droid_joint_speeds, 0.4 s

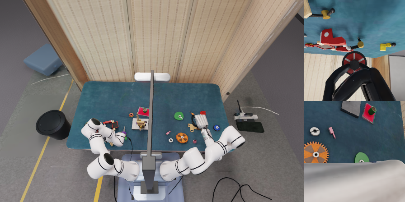R joints 31 -61 -19 -108 -71 95 -11, 364 -328 212, 33 62 -71, 89 5 46, 0, tips -20 101 109, -41 103 141, -35 73 84, -48 74 69, -61 80 56. L joints -63 -88 -9 -104 -52 103 -23, 315 410 104, 86 2 -50, -5 100 -6, 19, tips 26 93 112, 52 114 136, 44 73 82, 57 75 69, 70 80 55. Camera -156 -2 1303, 54 -1 -84, -1 -100 1

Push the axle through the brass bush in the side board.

[0.00, 0.00, 0.00, 0.00, 0.00, 0.00, 0.00, 1.00, 0.000, 0.000, 0.000, 0.000, 0.000, 0.000, 0.000, 0.000, 0.000, 0.000, 0.000, 0.000, 0.000, 0.000, 0.000, -0.09, 0.13, 0.26, -0.35, 0.56, -0.15, 0.03, 1.00, 0.000, 0.000, 0.000, 0.000, 0.000, 0.000, 0.000, 0.000, 0.000, 0.000, 0.000, 0.000, 0.000, 0.000, 0.000]
